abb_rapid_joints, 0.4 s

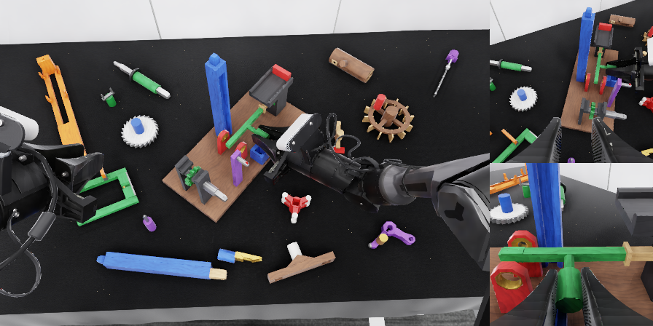R joints 21 116 -46 -32 -54 12, 399 -36 58, 63 74 -24, 76 -65 0, 16. L joints -30 49 -62 1 54 -1, 232 183 296, 68 -39 -62, -48 -88 3, 22. Camera 2 -3 704, 47 0 -88, -4 -100 -2
T_ROB_R: MoveAbsJ [20.8,115.7,-46.0,-32.1,-54.2,11.7], vmax, fine, tool0;
T_ROB_R: g_MoveTo 16.2;
T_ROB_L: MoveAbsJ [-30.1,49.5,-61.9,0.5,53.6,-1.1], vmax, fine, tool0;
T_ROB_L: g_MoveTo 22.4;

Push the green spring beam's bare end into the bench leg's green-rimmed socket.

T_ROB_R: MoveAbsJ [18.9,116.3,-47.2,-34.7,-54.0,13.2], vmax, fine, tool0;
T_ROB_R: g_MoveTo 0.0;
T_ROB_L: g_MoveTo 22.3;
